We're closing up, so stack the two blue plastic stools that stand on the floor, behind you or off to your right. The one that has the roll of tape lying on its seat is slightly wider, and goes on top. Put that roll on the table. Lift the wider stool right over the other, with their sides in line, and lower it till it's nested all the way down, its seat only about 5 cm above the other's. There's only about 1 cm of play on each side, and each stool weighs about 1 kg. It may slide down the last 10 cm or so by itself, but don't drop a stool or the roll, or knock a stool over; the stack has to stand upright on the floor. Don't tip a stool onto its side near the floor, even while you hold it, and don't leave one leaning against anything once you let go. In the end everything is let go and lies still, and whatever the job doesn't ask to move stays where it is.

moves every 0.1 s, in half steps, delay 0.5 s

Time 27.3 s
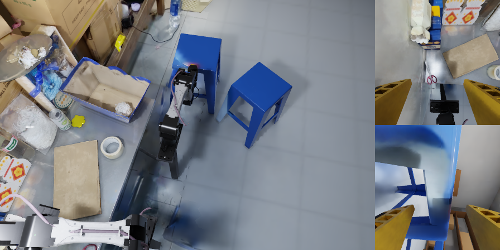C564 R516840513520515597506401514093 L381729263456588516526496596094

R498508516503500503500
R498508516
R496510517503500503500
R495510515
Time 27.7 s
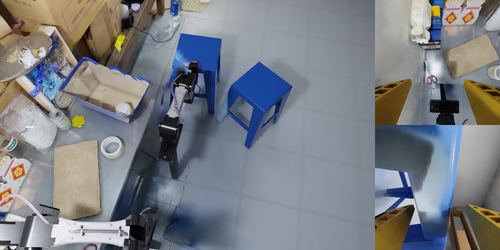C564 R517839519520507598504400506093 L381729263456588516526496596094

R496508510
R495508504
R494506502
R494508502
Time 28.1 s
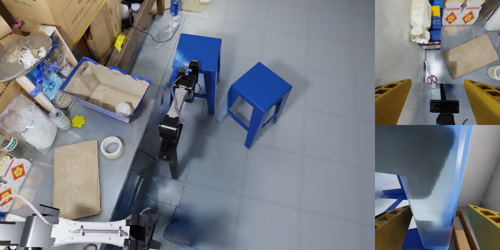C564 R518840522520504598503400503093 L381729263456588516526496596094

R494508502
R494508502
R497506499
hold
